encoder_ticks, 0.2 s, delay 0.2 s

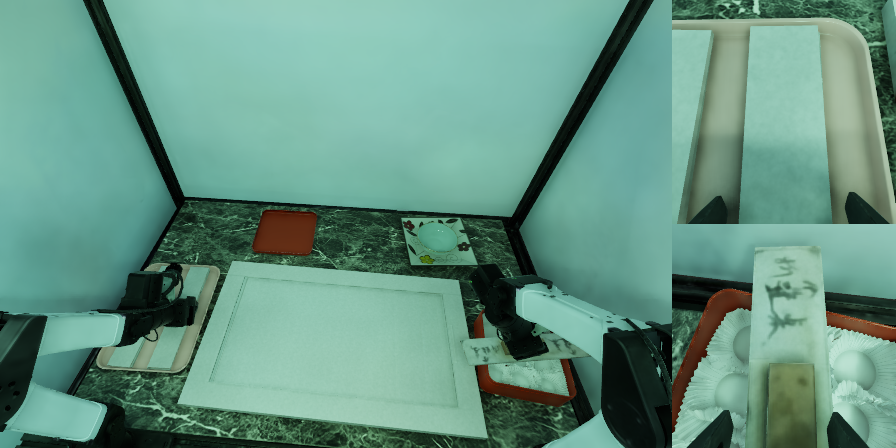R joints 16 92 55 -55 41 97, 269 -445 91, 11 -64 -76, -99 -14 -3, 57. L joints -1 83 24 9 -2 -2, 320 397 27, 64 2 -77, 3 -100 0, 72. Camera -111 -31 817, 69 5 -72, 8 -100 1
2228,3095,2669,1420,2510,3154,57,2032,2988,2317,2152,2023,2021,72

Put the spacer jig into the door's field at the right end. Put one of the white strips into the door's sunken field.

2225,3099,2653,1435,2504,3148,56,2037,2989,2302,2170,2030,2031,72
